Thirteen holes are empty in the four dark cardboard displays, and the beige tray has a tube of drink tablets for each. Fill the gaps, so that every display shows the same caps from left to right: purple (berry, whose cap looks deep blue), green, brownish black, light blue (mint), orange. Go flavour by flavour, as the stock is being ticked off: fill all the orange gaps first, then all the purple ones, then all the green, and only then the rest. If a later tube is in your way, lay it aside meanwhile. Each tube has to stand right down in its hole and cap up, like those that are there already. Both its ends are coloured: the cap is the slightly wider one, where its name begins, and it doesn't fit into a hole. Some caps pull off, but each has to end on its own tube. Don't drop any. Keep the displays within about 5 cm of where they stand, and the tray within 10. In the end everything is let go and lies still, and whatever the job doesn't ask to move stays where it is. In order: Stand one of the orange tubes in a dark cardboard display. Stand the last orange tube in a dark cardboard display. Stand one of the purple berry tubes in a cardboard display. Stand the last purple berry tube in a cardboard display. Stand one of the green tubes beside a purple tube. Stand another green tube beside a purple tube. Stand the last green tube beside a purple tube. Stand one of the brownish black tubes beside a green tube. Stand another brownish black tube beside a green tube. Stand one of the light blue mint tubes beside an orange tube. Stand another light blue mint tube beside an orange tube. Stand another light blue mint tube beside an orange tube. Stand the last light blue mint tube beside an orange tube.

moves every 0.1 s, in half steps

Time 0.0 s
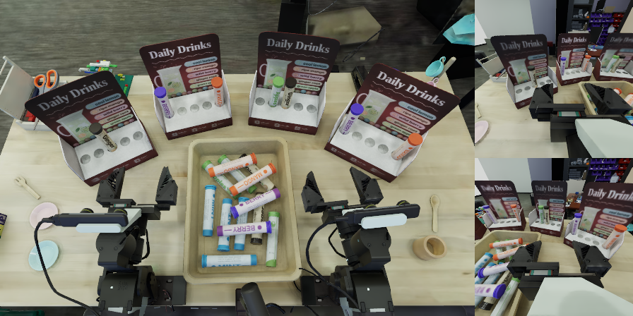C565 R561676321488511599599500512093 L441667319499501600600500501093

R501496498494502503460
R501494498489504507460
R499484497479506513470
R498464496476510518489
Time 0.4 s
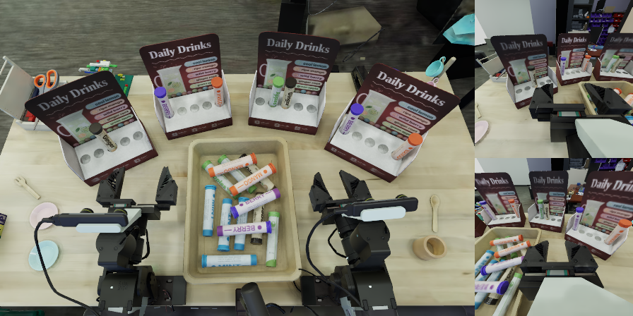C565 R560678320488521597599503511047 L441667319499501600600500501093

R497456498473514523495
R497464498468516528500
R498478499464520530500
R497486498460522530500
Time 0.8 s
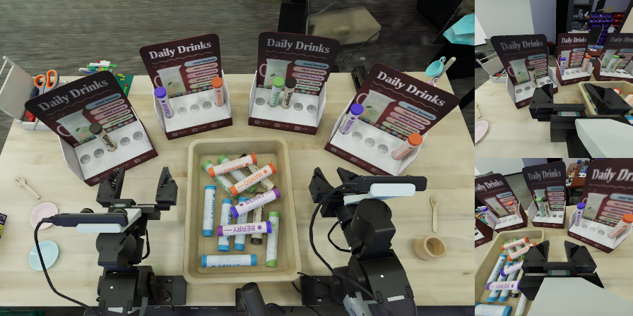C565 R557673320489537592599516505044 L441667319499501600600500501093

R490490497461522528500
R488490497461524528500
R486492496462526529500
R484492495461528528500
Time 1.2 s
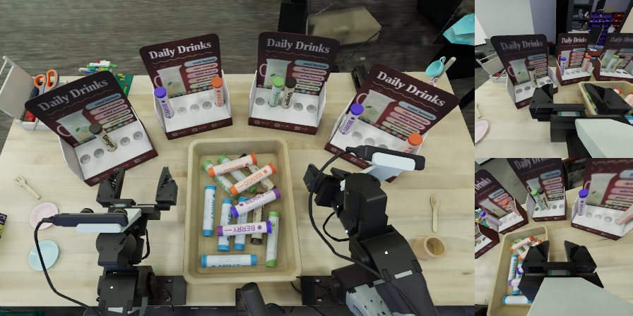C565 R553673320491555583596528492044 L441667319499501600600500501093

R480492495461530528500
R475492495462530526500
R472494493460532525500
R471496490458532524500
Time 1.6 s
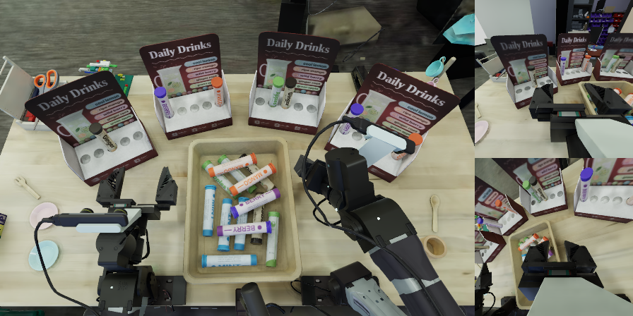C565 R546673320491572569590535475044 L441667319499501600600500501093

R468494488459534523500
R463494488460534521500
R459498483458534520500
R457500482458534520500
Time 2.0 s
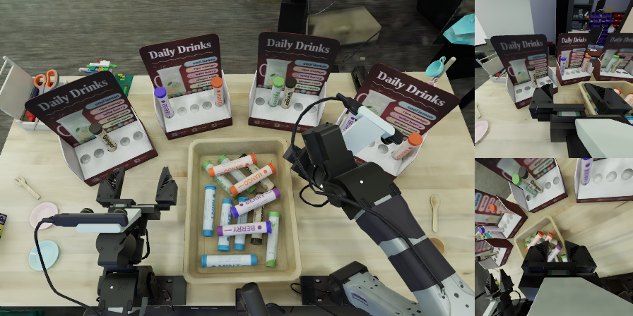C565 R538671320492583555582536455044 L441667319499501600600500501093

R454500480456534521500
R450502478456534521500
R447504476454534520500
R444506472452534519500
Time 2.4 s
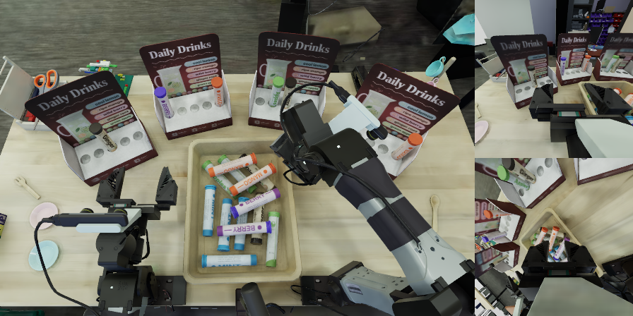C565 R528671320491592538570533437044 L441667319499501600600500501093

R443510471453534517500
R440512472452534516500
R448520474455530513500
R455526478459528511500
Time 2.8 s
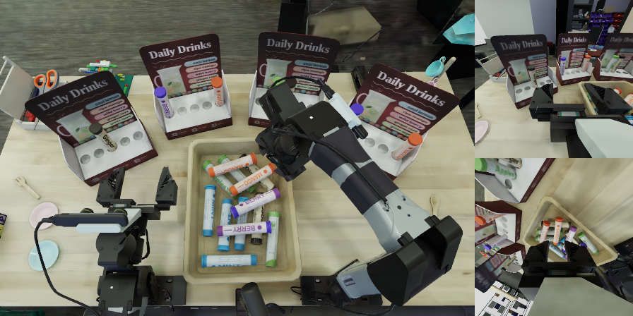C565 R517672321487597521558524422044 L441667319499501600600500501093

R475520476468520507500
R485520482477514503500
R494518487486508501500
R497520494490506501500
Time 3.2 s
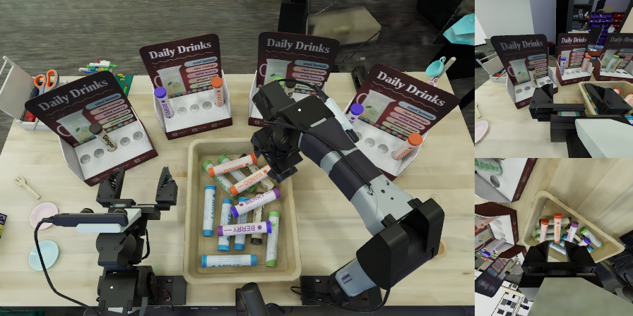C565 R514676320485598513552519417044 L441667319499501600600500501093

R499522495491506499500
R500524496491504499500
R503528495490504497500
R506528494490502497500
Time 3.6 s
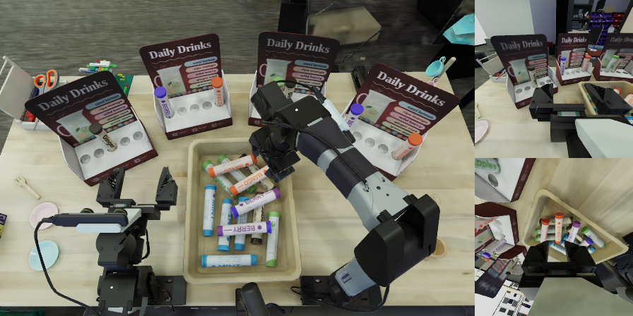C565 R513678321484598513551519416044 L441667319499501600600500501093

R507528495493502496500
R510526494493502496500
R510520494493502496500
R511516493493502496500
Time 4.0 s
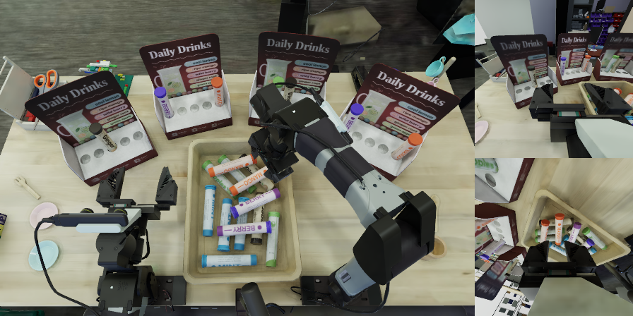C565 R512680322484598512551519416044 L441667319499501600600500501093

R511512493493502496500
R512512491493502496500
R513512489493502496500
R513512489493502496500
R511512488493502496500
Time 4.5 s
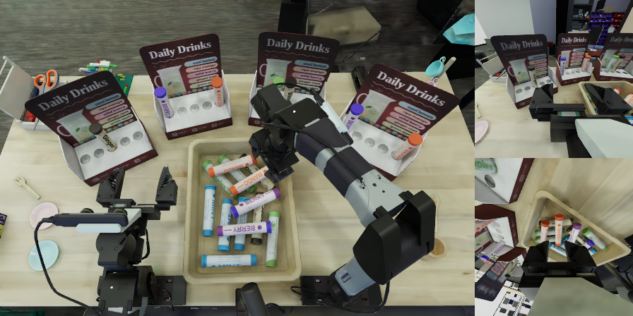C565 R513680322484598512551519416044 L441667319499501600600500501093

R508508491493502496500
R505504491
R504502493
R502496497
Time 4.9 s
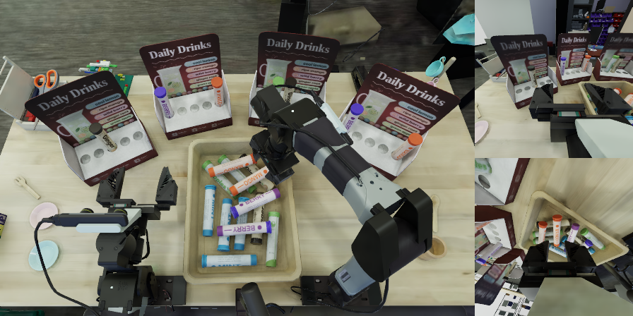C565 R513682321486599509551516415044 L441667319499501600600500501093

R500496500
R499494502
R498494503
R498494503
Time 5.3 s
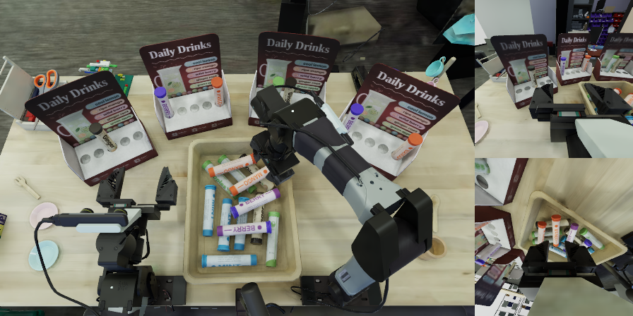C565 R514682320486599509551515415044 L441667319499501600600500501093

R498494503
R497494505
R498496503
R498496503
hold
